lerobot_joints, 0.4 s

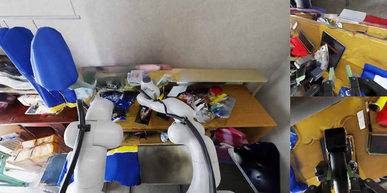R joints 6 58 30 -56 -31 118 53, 768 33 153, 18 3 -98, -30 -95 -8, 32. L joints -25 26 33 -114 -66 122 -147, 629 210 148, 18 -59 -79, -23 75 -62, 29. Camera -50 11 1087, 70 2 -72, 2 -100 -1
{"right_j1.pos": 6.0, "right_j2.pos": 58.1, "right_j3.pos": 29.9, "right_j4.pos": -56.3, "right_j5.pos": -31.0, "right_j6.pos": 118.2, "right_j7.pos": 52.7, "right_grip.pos": 36, "left_j1.pos": -25.4, "left_j2.pos": 26.0, "left_j3.pos": 33.4, "left_j4.pos": -113.7, "left_j5.pos": -66.1, "left_j6.pos": 121.8, "left_j7.pos": -146.6, "left_grip.pos": 33}

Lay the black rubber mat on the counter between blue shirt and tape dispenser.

{"right_j1.pos": 6.3, "right_j2.pos": 57.8, "right_j3.pos": 29.9, "right_j4.pos": -56.8, "right_j5.pos": -31.0, "right_j6.pos": 118.2, "right_j7.pos": 52.7, "right_grip.pos": 0, "left_j1.pos": -25.9, "left_j2.pos": 23.4, "left_j3.pos": 34.3, "left_j4.pos": -116.8, "left_j5.pos": -65.1, "left_j6.pos": 122.5, "left_j7.pos": -145.8, "left_grip.pos": 34}
